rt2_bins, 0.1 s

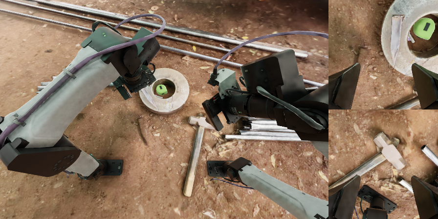R 217 -188 231, 37 29 -88, 61 -79 0, 85. L 330 114 201, 36 22 -90, 59 -81 4, 86. Camera 93 1 612, 33 1 -94, 1 -100 0

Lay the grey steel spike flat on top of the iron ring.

0 128 128 128 128 128 128 3 128 128 128 127 128 129 0
